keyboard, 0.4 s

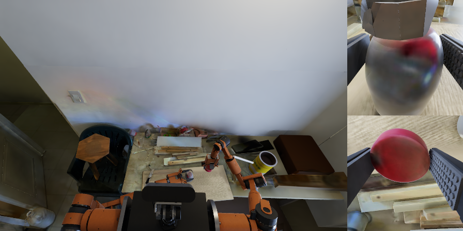R 280 1161 480, 1 100 0, -100 1 4, 54. L 146 1217 447, 90 27 34, 35 -1 -94, 64. Camera 1319, 1 75 66, 100 -1 0

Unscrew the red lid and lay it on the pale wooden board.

R> a5 f80 w5 j1 x41 L> x43
